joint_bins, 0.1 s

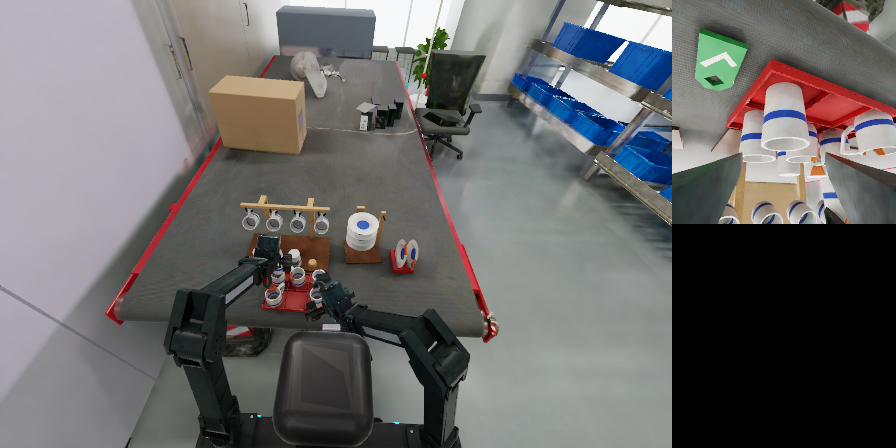R joints 42 107 58 6 9 8, 366 50 99, 60 37 -70, -51 86 2, 67. L joints -9 105 69 -10 -6 -4, 483 225 143, 67 1 -75, -2 100 0, 46. Camera -72 11 930, 69 1 -72, 6 -100 3

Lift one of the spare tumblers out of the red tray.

128 129 129 127 128 128 198 130 127 126 128 129 129 87
